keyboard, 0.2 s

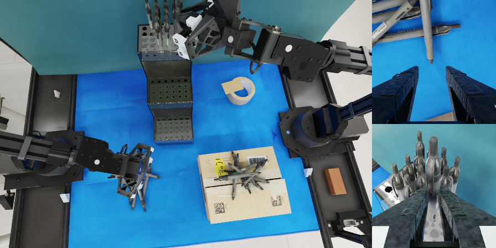R -10 347 346, -69 34 64, 68 -1 74, 8. L -139 681 42, 6 100 -1, 34 -1 94, 26. Camera 779, 0 96 29, 100 0 0

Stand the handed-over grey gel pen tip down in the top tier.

R> a3 f1 w4 x8 L> a2 f2 s1 q2
